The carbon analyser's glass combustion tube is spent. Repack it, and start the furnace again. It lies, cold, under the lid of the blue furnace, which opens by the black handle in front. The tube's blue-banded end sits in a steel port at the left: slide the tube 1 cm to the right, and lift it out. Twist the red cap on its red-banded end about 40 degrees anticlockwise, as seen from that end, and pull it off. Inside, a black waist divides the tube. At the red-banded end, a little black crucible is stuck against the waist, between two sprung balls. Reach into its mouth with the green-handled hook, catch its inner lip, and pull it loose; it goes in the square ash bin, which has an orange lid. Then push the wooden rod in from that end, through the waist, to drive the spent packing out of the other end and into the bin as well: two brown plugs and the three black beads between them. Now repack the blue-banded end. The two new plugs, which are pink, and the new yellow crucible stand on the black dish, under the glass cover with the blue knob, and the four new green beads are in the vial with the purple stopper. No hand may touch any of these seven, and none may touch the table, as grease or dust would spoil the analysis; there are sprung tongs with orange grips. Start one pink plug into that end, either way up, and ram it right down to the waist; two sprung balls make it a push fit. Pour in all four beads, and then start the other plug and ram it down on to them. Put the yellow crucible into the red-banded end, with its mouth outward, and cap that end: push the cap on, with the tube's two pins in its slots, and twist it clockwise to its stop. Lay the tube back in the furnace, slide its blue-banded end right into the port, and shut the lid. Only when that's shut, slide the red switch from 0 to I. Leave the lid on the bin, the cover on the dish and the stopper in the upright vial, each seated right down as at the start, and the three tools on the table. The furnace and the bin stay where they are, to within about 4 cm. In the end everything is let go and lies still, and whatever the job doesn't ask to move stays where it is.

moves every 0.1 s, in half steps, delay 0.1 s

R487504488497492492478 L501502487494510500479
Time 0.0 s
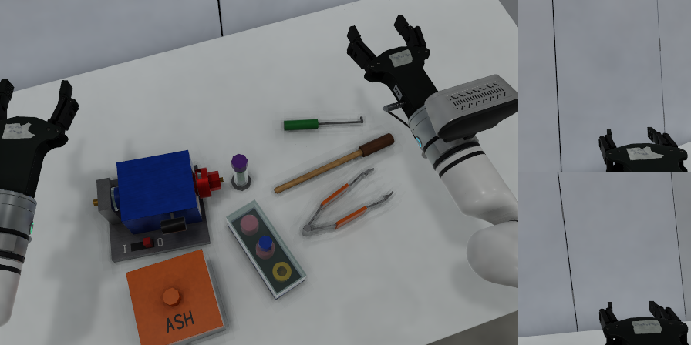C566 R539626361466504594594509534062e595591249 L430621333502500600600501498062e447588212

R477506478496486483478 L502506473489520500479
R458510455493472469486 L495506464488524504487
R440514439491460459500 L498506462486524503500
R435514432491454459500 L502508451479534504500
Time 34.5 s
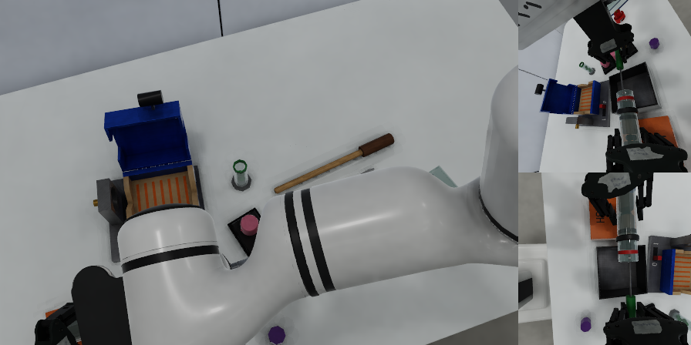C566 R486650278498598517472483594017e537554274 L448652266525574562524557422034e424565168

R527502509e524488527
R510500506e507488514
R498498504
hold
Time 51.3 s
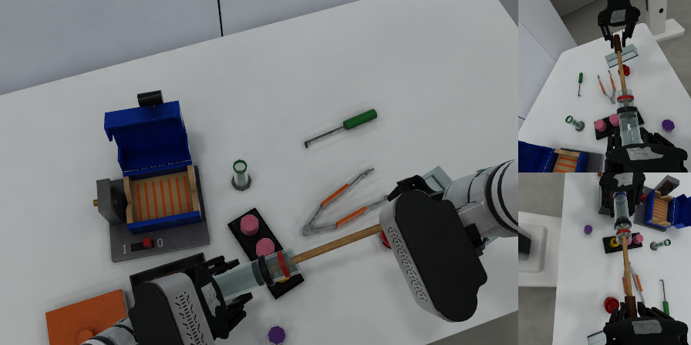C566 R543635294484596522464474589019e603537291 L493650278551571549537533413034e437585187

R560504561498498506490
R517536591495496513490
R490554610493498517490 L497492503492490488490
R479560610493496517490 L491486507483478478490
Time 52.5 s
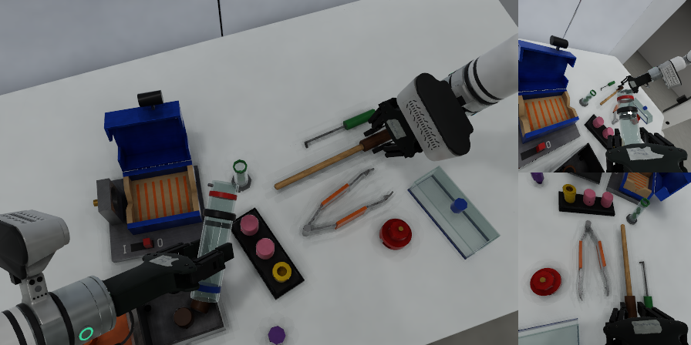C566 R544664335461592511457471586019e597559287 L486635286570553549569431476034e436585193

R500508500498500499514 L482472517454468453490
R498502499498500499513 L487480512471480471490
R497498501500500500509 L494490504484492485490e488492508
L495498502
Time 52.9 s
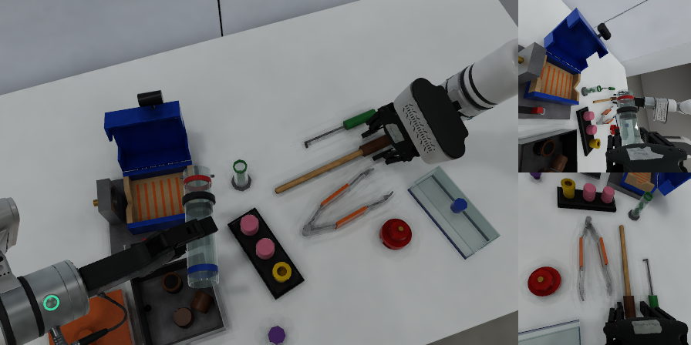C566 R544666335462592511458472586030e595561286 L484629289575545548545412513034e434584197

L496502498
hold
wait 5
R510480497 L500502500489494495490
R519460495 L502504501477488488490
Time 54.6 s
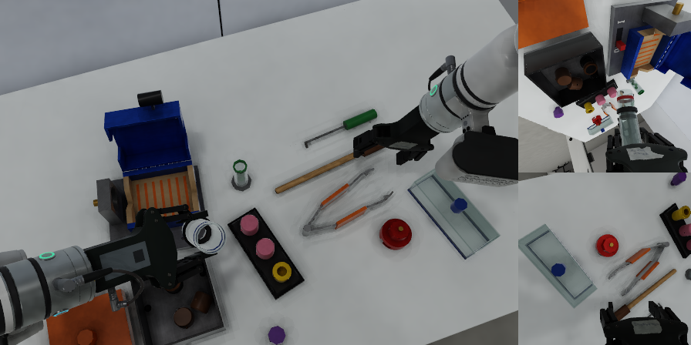C566 R543657326474596508403475494060e599550290 L484633289573554542472468590034e429579202

R475506466519396480500 L501506503451468478490
R472504467516396481500 L501506503470480488490e486484514
R474504468512396481500 L499502502487492495490e488488508
R476504469512396481500
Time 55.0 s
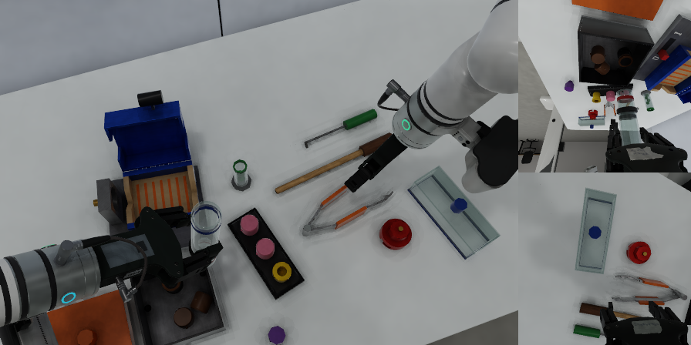C566 R538658319484599505435493424060e591549292 L484635290572557539451503587034e427577204

R476504469509396482500
R477504467505394483500
R476504469502396486500
R476506469499400487500e455514495
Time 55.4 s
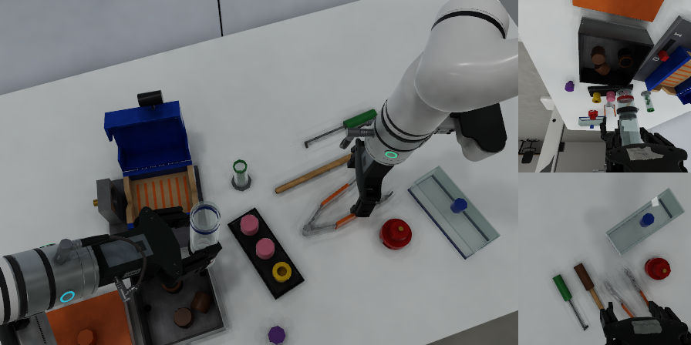C566 R534659313494600502509503400060e581549293 L484635290572557539451503587034e426577205

R481504477500428489500e465516495
R485502483500456494500
R492500493499478497500
R497500497
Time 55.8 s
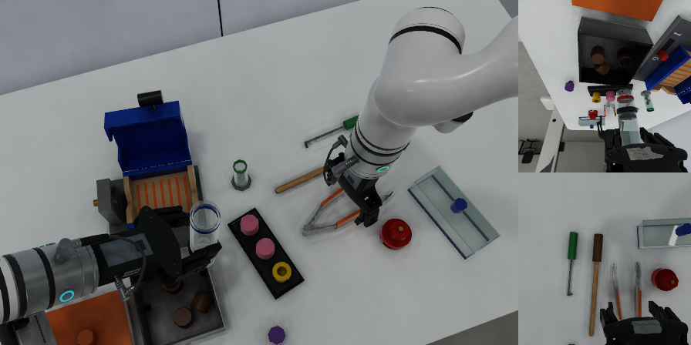C566 R531660309500600501554501416060e575550293 L484635290572557539451503587034e426577205

hold
hold
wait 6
R496514498
R494528498
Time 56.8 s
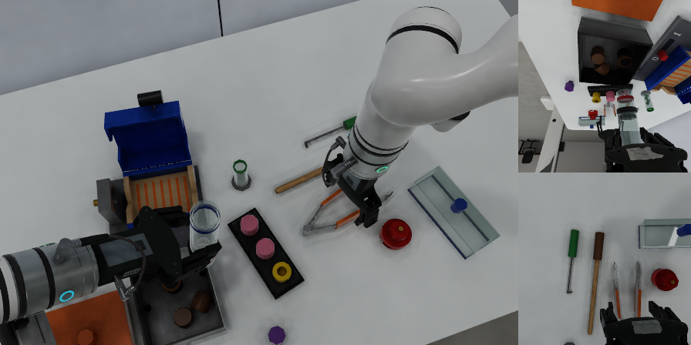C566 R530660309500600500555500416060e574551292 L484635290572557539451503587034e426577205

R498538499
R504540502
R504528502
R502518501
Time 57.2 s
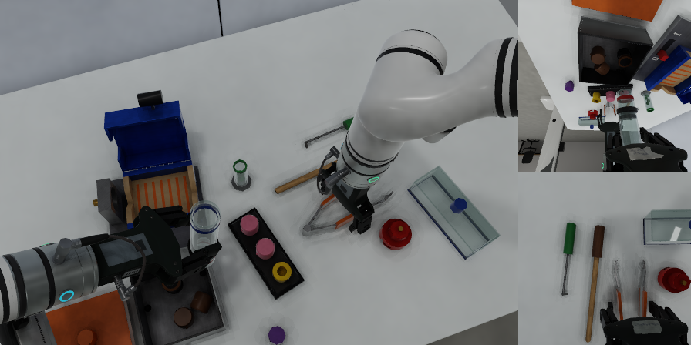C566 R530667308500600500555500417060e572555291 L484635290572557539451503587034e426577205

R503508503502500501478
R504504502500500500478
R504502502500500500486
hold
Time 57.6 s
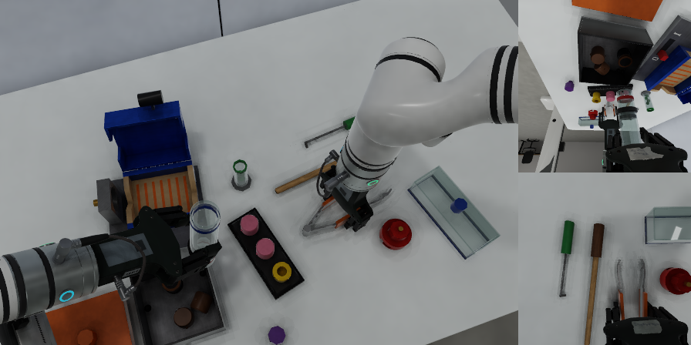C566 R530668308499600500555500417041e571556290 L484635290572557539451503587034e426577205

hold
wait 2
R501480503
R499458502
R497436503500526500500
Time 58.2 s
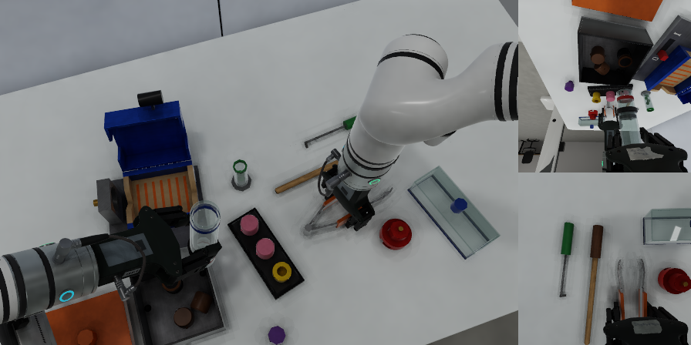C566 R530666308500600500555500416041e572555291 L484635290572557539451503587034e426577205

R492426499500552500500
R492454499500574500500
R490484498502590501500e499504497
R493498497500594500500e495514496
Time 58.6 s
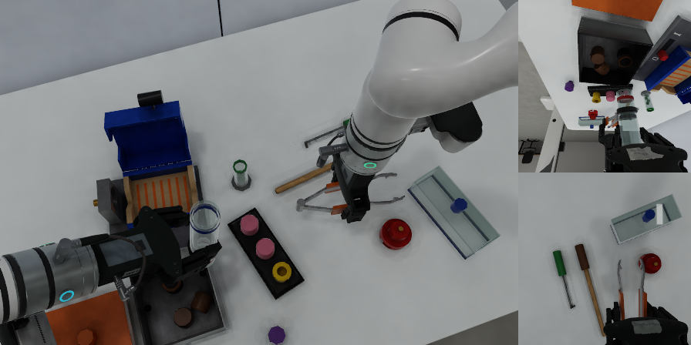C566 R529656309500600501511501401041e574549293 L484635290572557539451503587034e426577205

R488500493497594501500
R490500498500596500500
R490498498500594500500
R491498496500596500500
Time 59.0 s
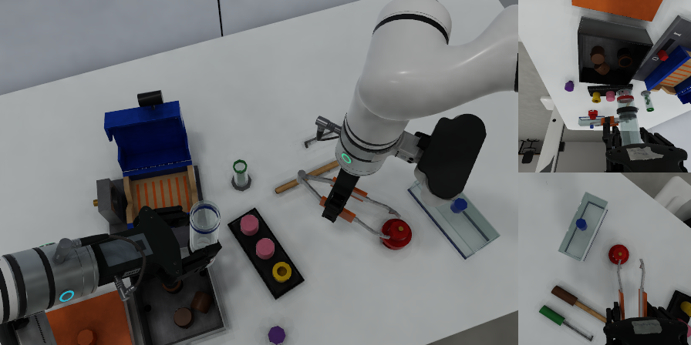C566 R527656308500600500441500419041e573551292 L484635290572557539451503587034e426577205

R490498498500596500500
R489498495500594500500
R490496498500596500500
R490496498500594500500
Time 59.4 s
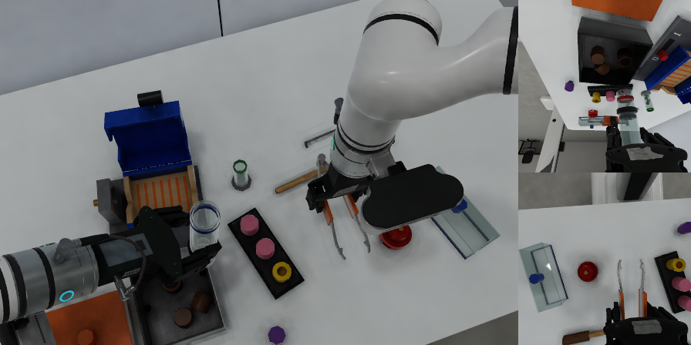C566 R526655307500600500402500481041e571552292 L484635290572557539451503587034e426577205

R490498498500594500500
R491498496500596500500
R491498496500596500500
R480506490500588500500
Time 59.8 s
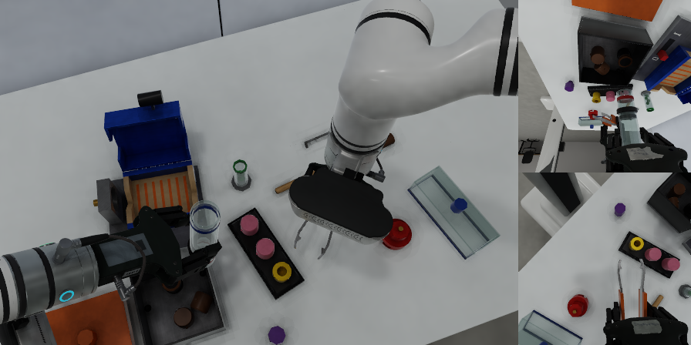C566 R524655307500600500415500552041e570553291 L484635290572557539451503587034e426577205

R468514483500582500500
R463520479500544500500
R464524477500508500500
R479516487
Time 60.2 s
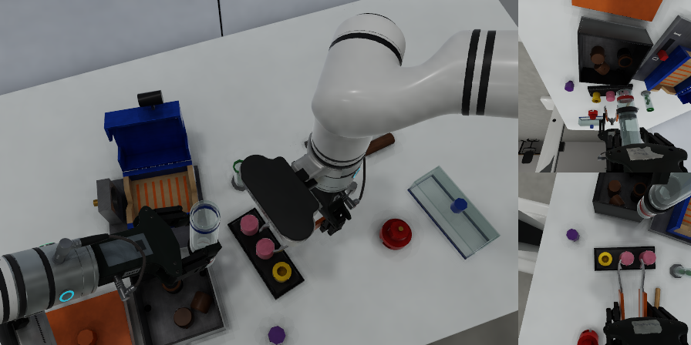C566 R518658303500600500446500584041e565556289 L484635290572557539451503587034e426577205

R493504497
hold
hold
hold
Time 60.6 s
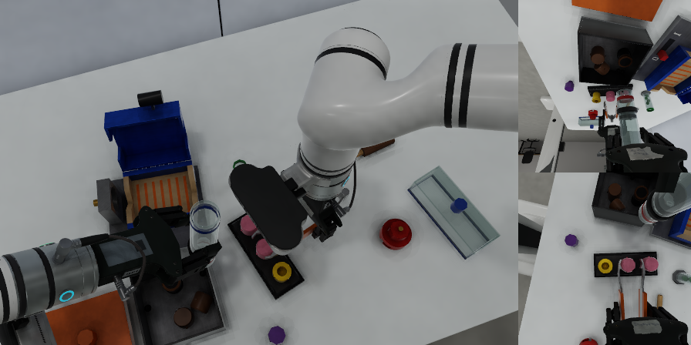C566 R516659302500600500446500584041e563557288 L484635290572557539451503587034e426577205

R502508501
R506516502
R504520500
R503518499
R501512498500500500484
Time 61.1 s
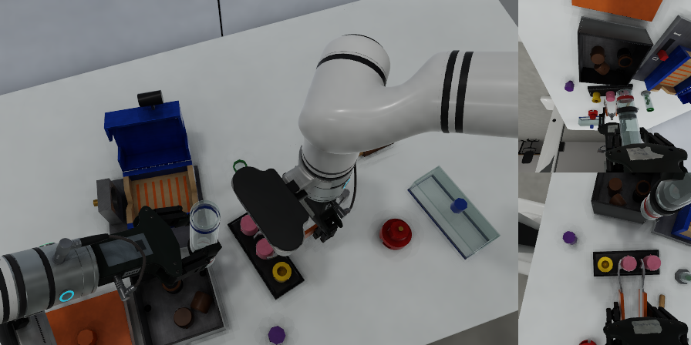C566 R517662303500600500446500584041e563558287 L484635290572557539451503587034e426577205

R500504500501500498484
R500502500501500498489
R500502500500498500489
R500502500500500500489
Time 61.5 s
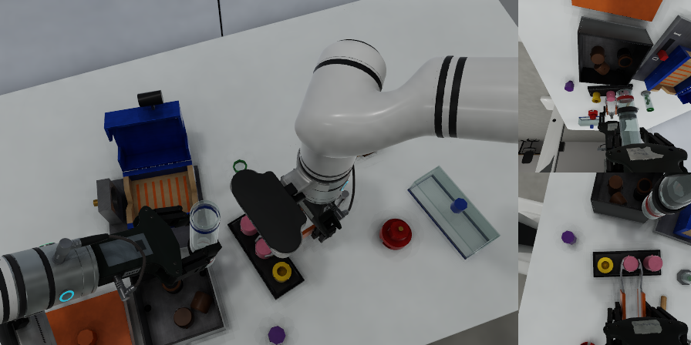C566 R517663303501600500446500584036e562559287 L484635290572557539451503587034e426577205

hold
hold
hold
hold
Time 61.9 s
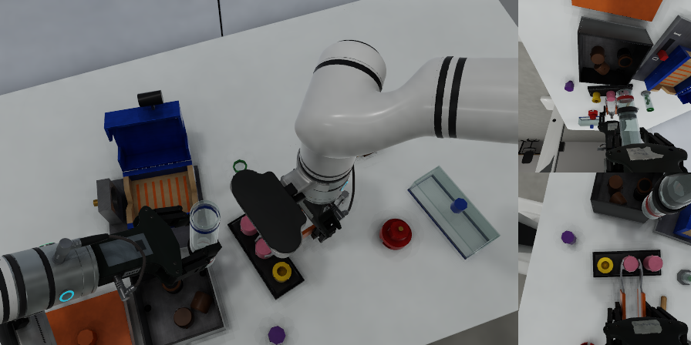C566 R517663302501600500446500584036e562558287 L484635290572557539451503587034e426577205

R501484498
R500466500
R505432504498506504490
R507408503495512507490
R511394505494512509490
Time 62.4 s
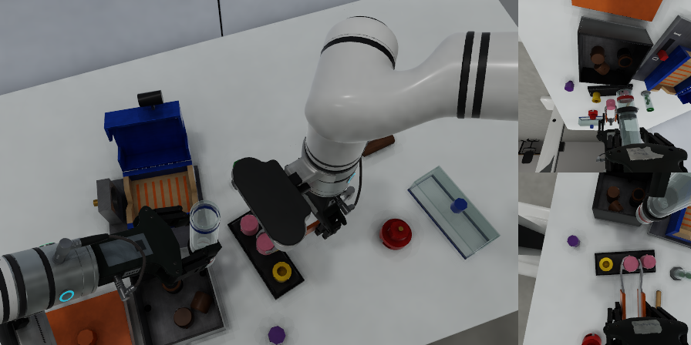C566 R518654302500600499449501586036e566554290 L484635290572557539451503587034e426577205

R512388503493514508490
R502384501493516508490
R489384500493518506490
R458400487493516508490
